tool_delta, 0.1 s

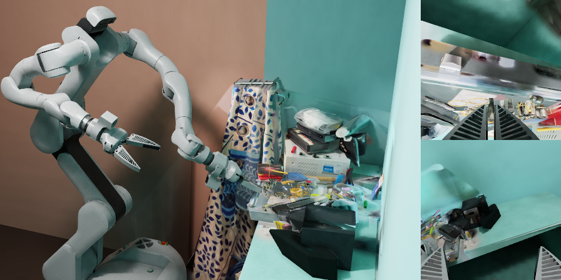R -219 615 1504, 87 38 -31, -43 28 -86, 119. L 191 824 1688, 80 58 14, -16 -1 99, 9. Camera 916, 0 34 94, 100 0 0

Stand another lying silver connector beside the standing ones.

L503500505500500500496
